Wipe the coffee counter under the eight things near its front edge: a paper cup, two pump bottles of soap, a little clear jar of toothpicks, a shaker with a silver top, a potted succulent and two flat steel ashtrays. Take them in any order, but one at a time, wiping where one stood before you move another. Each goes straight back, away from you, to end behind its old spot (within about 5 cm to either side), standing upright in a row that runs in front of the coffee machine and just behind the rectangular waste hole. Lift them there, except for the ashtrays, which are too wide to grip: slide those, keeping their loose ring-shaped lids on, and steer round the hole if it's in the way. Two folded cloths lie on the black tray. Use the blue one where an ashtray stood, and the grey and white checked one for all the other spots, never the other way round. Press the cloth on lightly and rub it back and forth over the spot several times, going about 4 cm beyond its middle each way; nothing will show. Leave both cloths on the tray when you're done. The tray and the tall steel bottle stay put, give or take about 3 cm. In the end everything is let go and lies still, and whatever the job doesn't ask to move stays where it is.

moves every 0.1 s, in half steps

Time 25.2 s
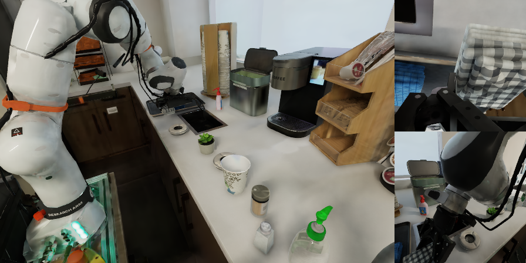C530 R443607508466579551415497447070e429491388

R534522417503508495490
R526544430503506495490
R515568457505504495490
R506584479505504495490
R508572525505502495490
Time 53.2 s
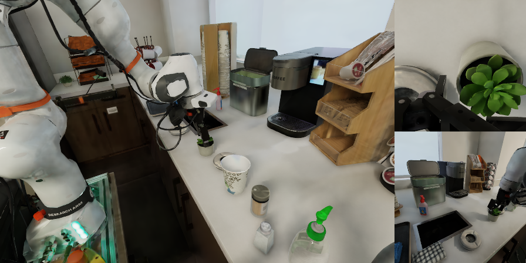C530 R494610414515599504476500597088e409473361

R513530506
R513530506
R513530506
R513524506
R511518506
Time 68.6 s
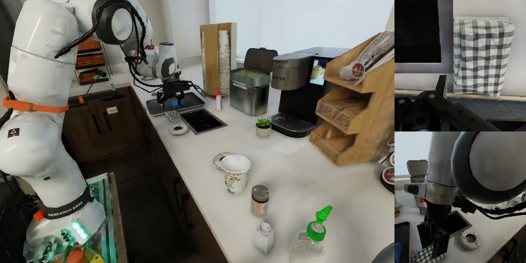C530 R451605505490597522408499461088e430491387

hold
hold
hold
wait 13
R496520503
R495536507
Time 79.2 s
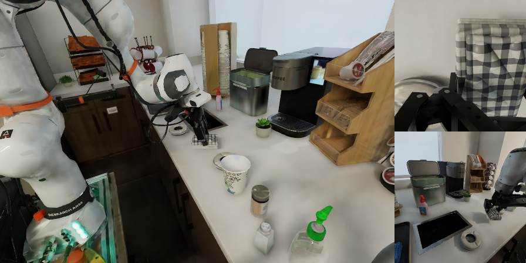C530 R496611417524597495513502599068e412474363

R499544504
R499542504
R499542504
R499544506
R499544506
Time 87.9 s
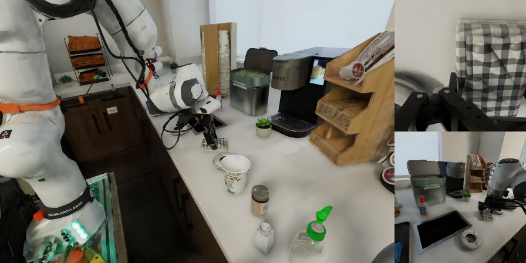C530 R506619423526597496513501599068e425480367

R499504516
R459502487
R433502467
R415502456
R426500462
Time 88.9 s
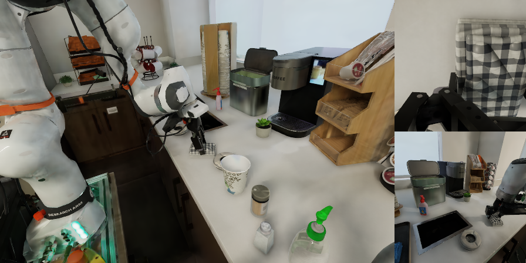C530 R492620414523597495512503599068e416476364

R469500483
R473500484
R476502488
R478502490
R480502491
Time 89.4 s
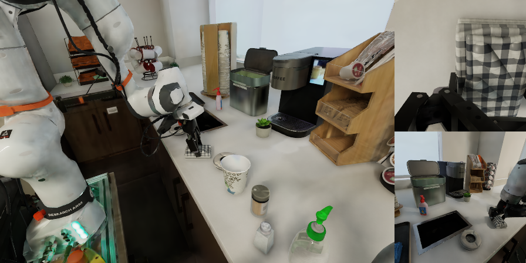C530 R488620412523597495512503599068e413475362

R482500491
R487500494
R491500497
R496502501
hold
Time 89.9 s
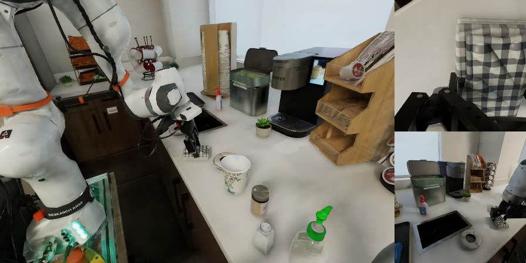C530 R486620411523597495512502599068e411474362

hold
hold
hold
hold
hold
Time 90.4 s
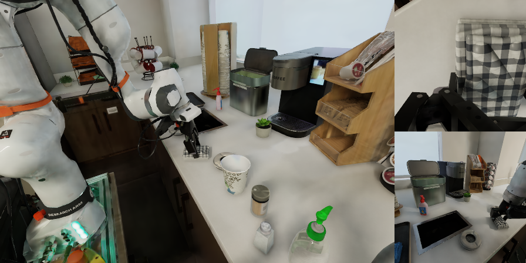C530 R486620411524597496512501599068e411474362

R500500502498500500521
R500498500496500503521
R496470499496498503521
R493442497496498503514
R501420482495494505506
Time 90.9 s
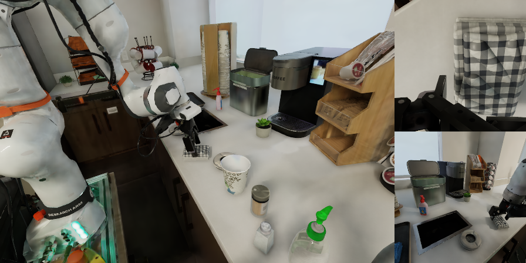C530 R486617411523597496513501599088e409474361

R508406466493490507500
R519410448494484509500
R527420436492482512500
R535430433494480513500
R540436436495478515500
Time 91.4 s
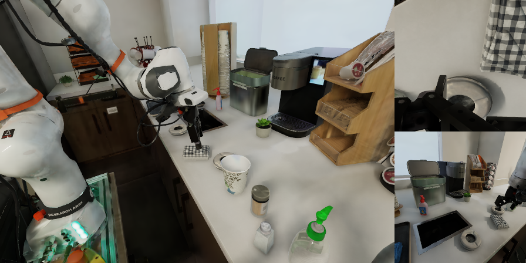C530 R491603401520598494505506600088e398471355

R544438441495478515500
R545440443495478517500
R547440445495478517500
R547440445497478517500
R549438445497478517500
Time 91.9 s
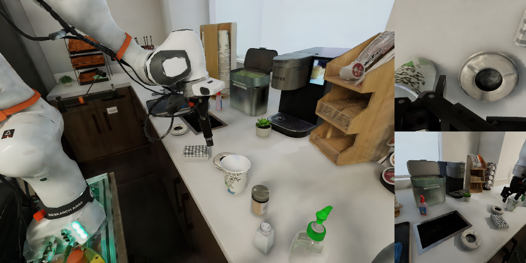C530 R498594389514599492494509599088e395471351

R549438445499478518500
R551438442499478518500
R551438442499478518500
R553440442499478518500
R555442444501478518500
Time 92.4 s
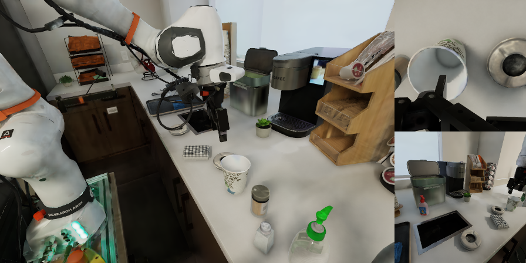C530 R507582376507599490481511598088e396471349

R543460466501484516500
R532480486502488512500
R521496502502492510500
R512502510503494508500
R510502510503494508500
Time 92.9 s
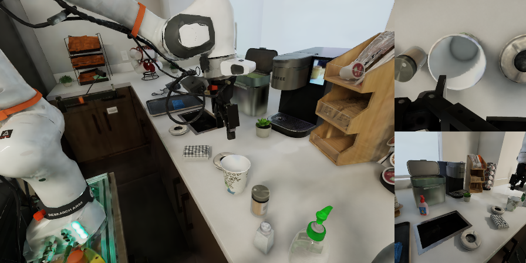C530 R510578371505599489477511597088e398471349

R510500510503494508500
R510498508503496506500
R509498505
R506500501
hold
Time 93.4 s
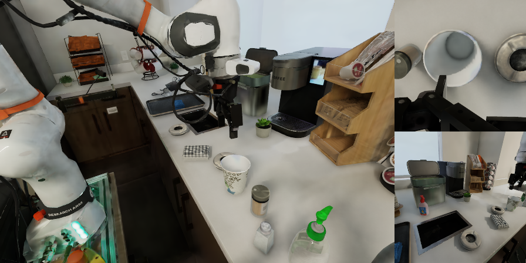C530 R512578373502600491475509596088e401471350

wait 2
R496498501
R496498501
R496498499
R496498499
R496498499
R496498499
R496498499
R496498499
R496498499
R496500499
R496500499
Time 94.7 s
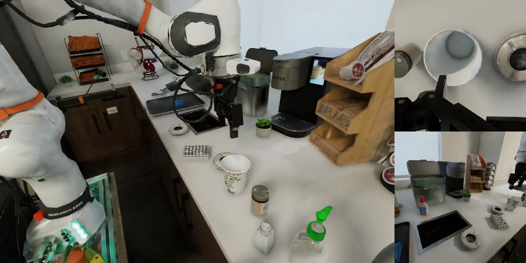C530 R512578373502600491475509596088e401471351

R496502499
R496502499
hold
hold
hold
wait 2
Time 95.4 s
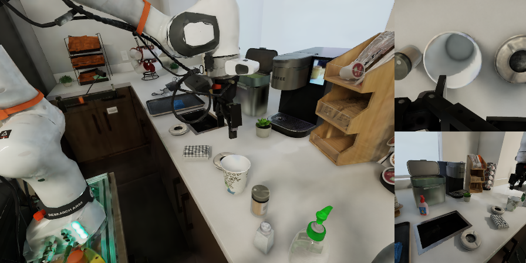C530 R511578373502600491475509596088e400471350

R506524499500500500460
R508546497500500500460
R511568496500500500460
R517582495500500498460
R520566497500500498468
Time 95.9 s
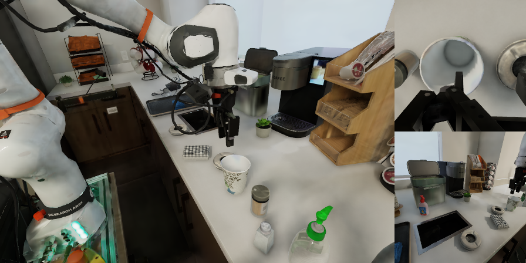C530 R510585372502600491475509596053e402472351

R522564496500500498477
R522556498500500498487
R522552498
R520542498
R518538499
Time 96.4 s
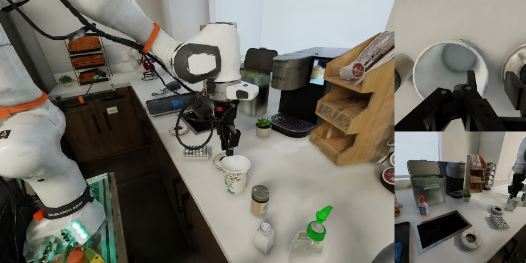C530 R511593371501600491475509596036e407472353

R518534499
R518532499
R518532499
R518532499
R518532499
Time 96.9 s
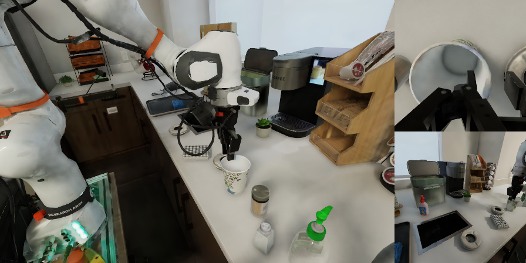C530 R512597371502600491475509596036e409473353

R516532499
R516526499
R514520500
R514516502
R514512502
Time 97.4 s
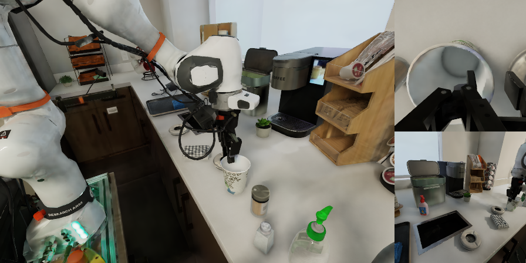C530 R512599371501600491475509596036e411473354

R514512502
R514512502
R512512500
R510508500
R508504501
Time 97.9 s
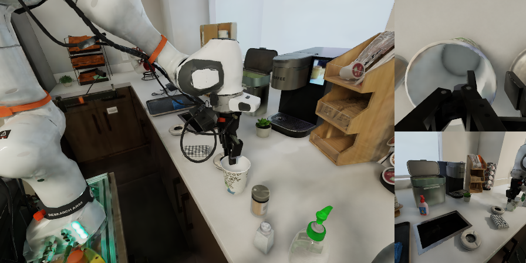C530 R513601371502600491475509596036e412474354

R506498501
R504496501
R504494501
R502496502
hold
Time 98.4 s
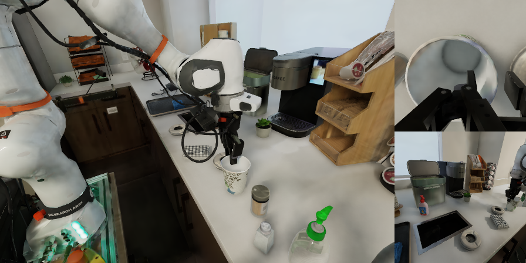C530 R514601371503600491475509596036e413474354

hold
hold
hold
R496500501500498502465
R498500500500500502465
R498500500500500502467
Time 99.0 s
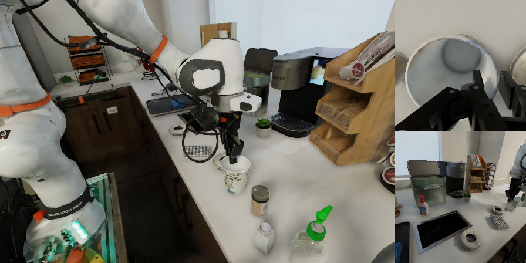C530 R514601371503600491475509596019e413474355

R498500500500500502476
R498500500500500502486
R498500500500500500495
R500500500500500500495
R500500500500500500495
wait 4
R502472502
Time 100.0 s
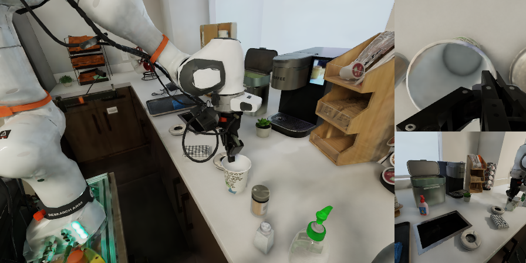C530 R514601371502600491475509596005e413474355

R507444503500496500495
R531436513500486500495
R552436519500476498495
R570456526502468498495
R582478530500464500495
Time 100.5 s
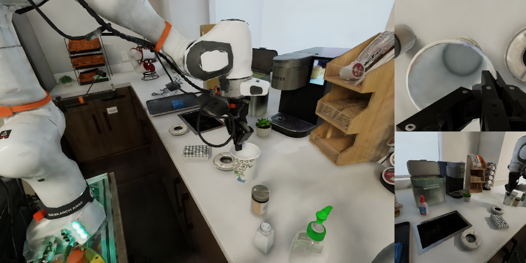C530 R521591374504600492463509593005e414474355

R591498533500462502495
R597508534498462502495
R602512535498460502495
R602510535498460500495
R604506536498460500495
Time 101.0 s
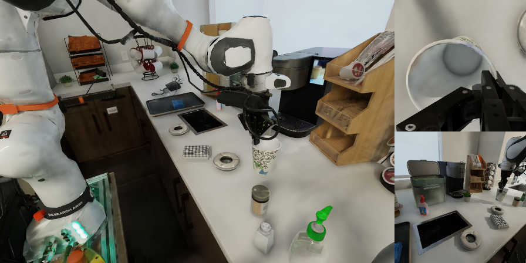C530 R537591379506600492441509580005e426479360

R604504535500460500495
R604502535500460502495
R605502532500460502495
R607502530500462502495
R609502530502462500495
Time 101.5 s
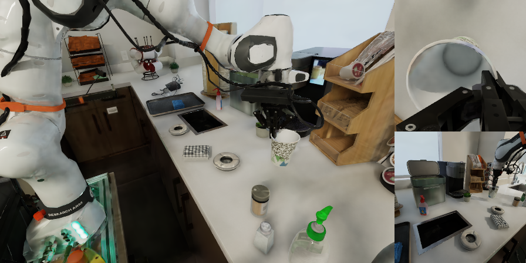C530 R553591386507600493422510562005e438488364

R606506528502464500495
R598508525502466500495
R583508520502474500495
R566516515502480500495
R552522509504486499495
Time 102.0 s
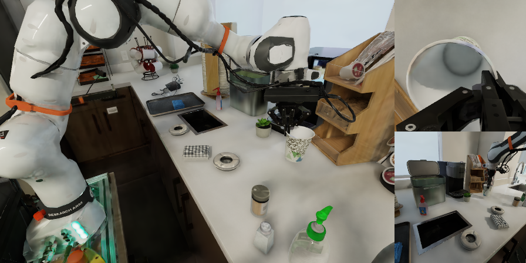C530 R566593391508600494412510546005e448497367

R541524505504490499495
R533520502504494499495
R524516500
R518514499
R514514498
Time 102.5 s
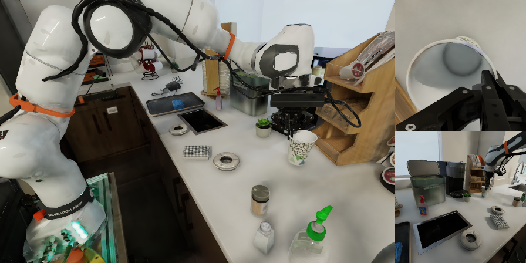C530 R570598392507600494410509542005e452501368

R513514496
R513514496
R516510497
R516504497
R518502497505502495495
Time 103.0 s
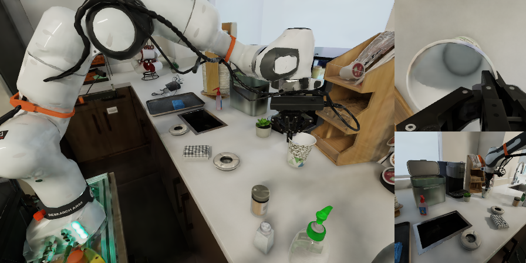C530 R569600392506600494410508542005e453502368

R516502497505502495495
R516502497505502495495
R516502497505502495495
R514502498
R510502498
R506500499
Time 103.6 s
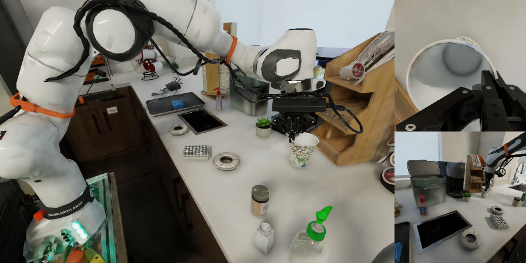C530 R571600391508600496410509543005e453503366

R502500502
hold
hold
R500500502498500500540
R498500502498500500540
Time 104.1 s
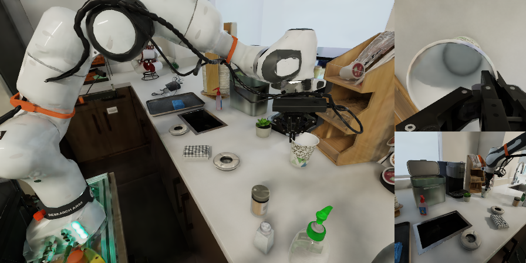C530 R571601391508600497410509543010e453503366

R494470503498500500540
R490440502498502500540
R467428506500512502540
R437428509501520504540
R405450513501532504540
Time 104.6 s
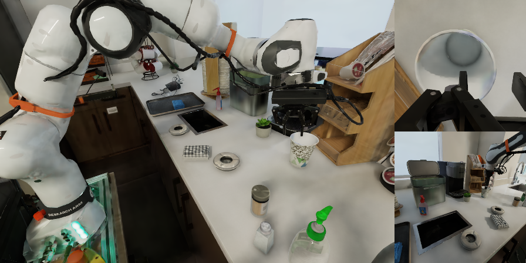C530 R571594393510599497412510547055e451500366

R381474517501538506538
R366496513501542506529
R364506510503544504520
R365508506503546504512
R364508502502546502500
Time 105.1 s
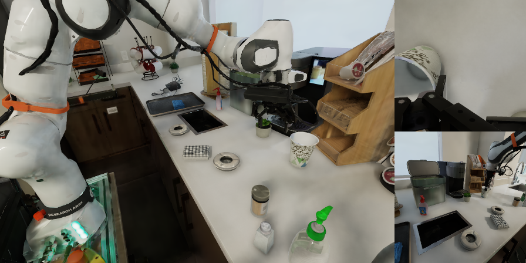C530 R554595399506600497425506566088e442491367

R366506501502546502500
R366506501502546502500
R366506501504546501500
R366506501504546501500
R366506501504548501500
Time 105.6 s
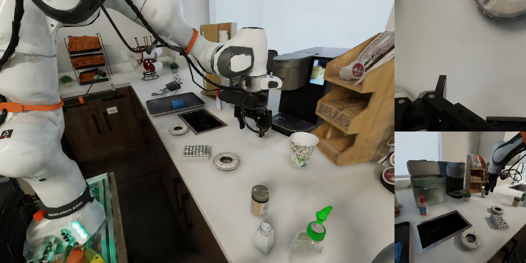C530 R537598403504600498445504583088e432484366

R368506501502548502500
R369506503502546502500
R369506503502546500500
R370506503502546500500
R370508503502546500500
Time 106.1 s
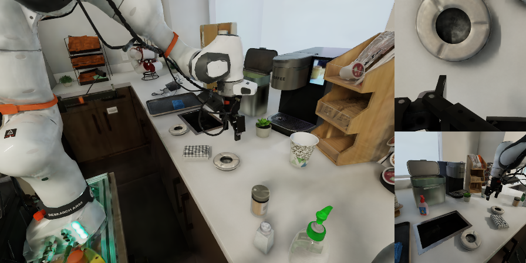C530 R518601407502600498469502595088e422478364

R372508500502546502500
R372508502502546502500
R400502497502532500500
R406502496502530500500
R412500495502530500500
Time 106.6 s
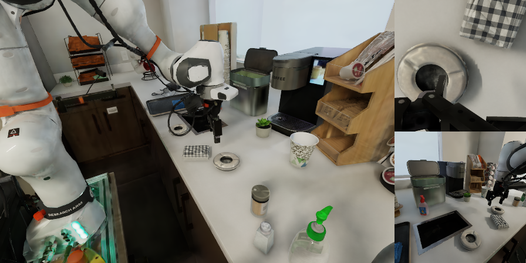C530 R504603409501600499488501599088e415475362

R414502497502530500500
R428500494502522500500
R434500495502518500500
R440500492502518500500
R442500494500518502500
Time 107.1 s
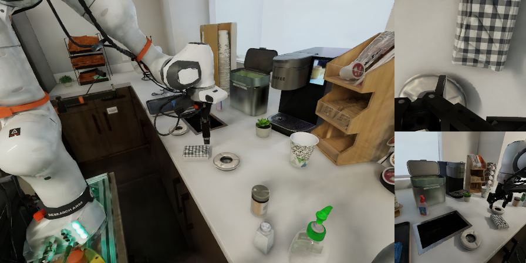C530 R496605411500600499502501600088e410474361

R444500494500516502500
R448498495500514502500
R450498495502514500500
R450498495502514500500
R450498495502514500500
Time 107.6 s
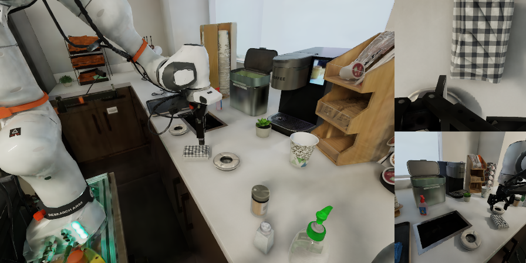C530 R492605412500600499508501600088e408473360

R454498492502510502500
R462496491502508500500
R468496489
R470496489
R470496489
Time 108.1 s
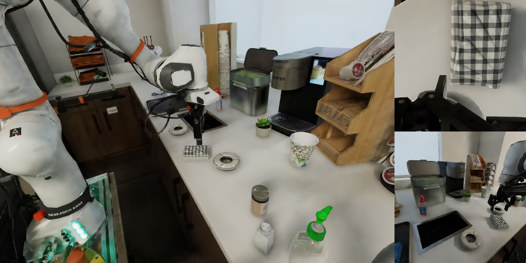C530 R490606412500600500510500599088e407473359

R470496491
R474496492
R481494493
R491496495
hold
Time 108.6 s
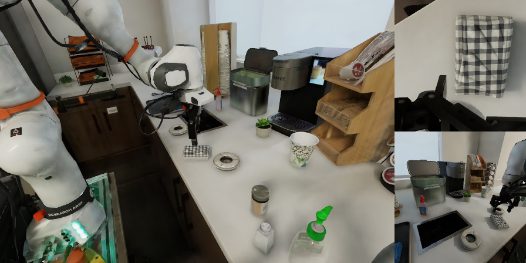C530 R486605411500600500512500599088e404472358

hold
R506504501
R504504501
R505504503
R505504503
R505504503
R504504501
R504504501
R505504503
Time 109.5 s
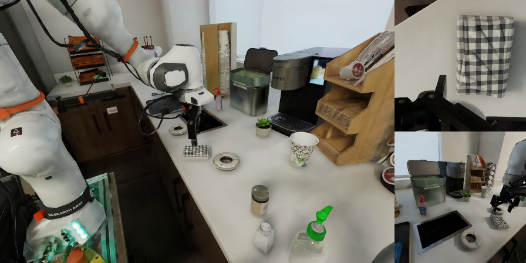C530 R486605410500600500513500599088e403472357

R505502503
R505500503
R504498501
hold
hold
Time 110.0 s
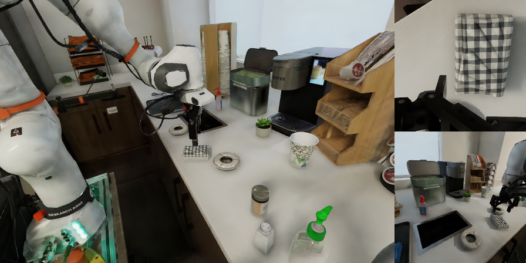C530 R487605411500600500512500599088e404472358

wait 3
R498522498
R496540499
R496552499
R496546499
R496542499
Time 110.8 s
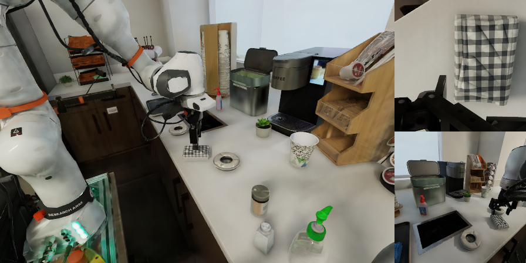C530 R487611411499600500512501599088e408473360

R494534499
R493530497
R493526497
R493526497
R491524497
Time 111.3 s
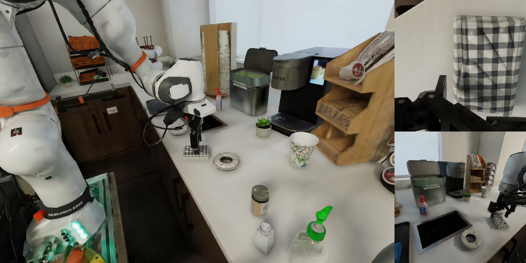C530 R487615411499600499512501599088e411474362

R491524497
R491522495
R491514497
R493508497
R493504497
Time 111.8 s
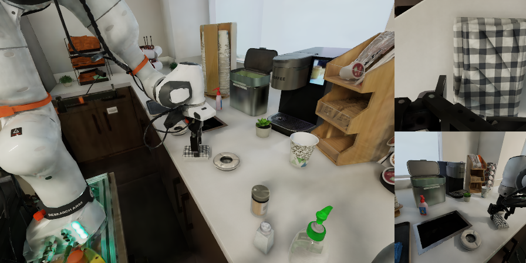C530 R486619411499600499512501599088e413475364

R493502497
R493502497
R493502497
R493500497
R495498497
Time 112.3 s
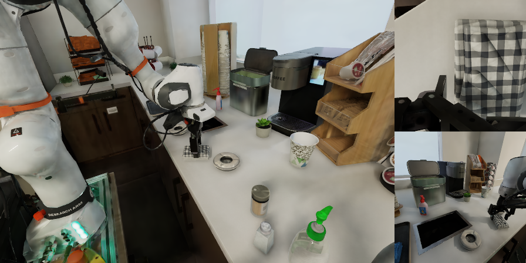C530 R486619411500600500512500599088e413475364

R496496499
R498494498
R498494500
R498494500
R498494500
hold
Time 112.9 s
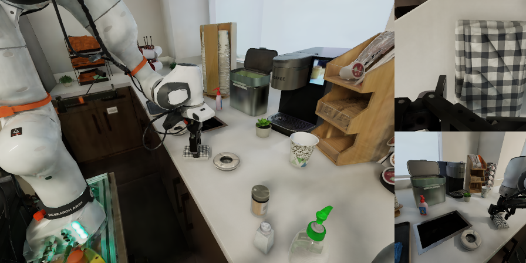C530 R486619411500600500512500599088e413475363

hold
hold
hold
hold
hold
R500502498498500502460
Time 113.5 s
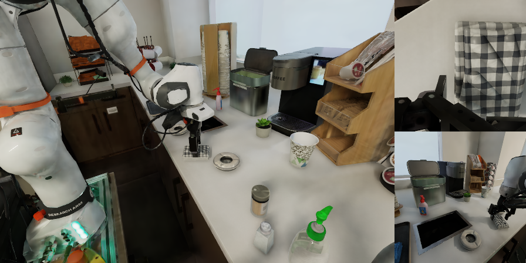C530 R485619411500600500512500599087e412475363

R500502498498500502460
R500502498498500502460
R502502498498500502460
R502500500498500500460
R502500500498500500460
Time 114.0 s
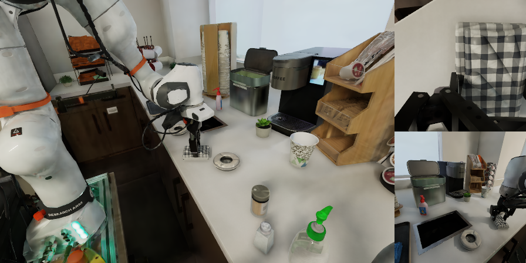C530 R485619411500600500512500599066e412475363

R502500500498500500460
R504500499500500500460
hold
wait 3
R504458499
R504416499
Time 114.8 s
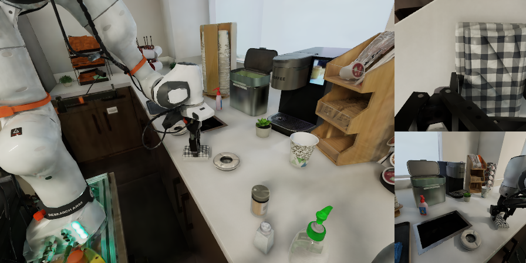C530 R485617411499600499512501599066e411474362

R510406474500504500490
R513406447502508498490
R513430435502508498490
R514460418502508498490
R512484408500508500490
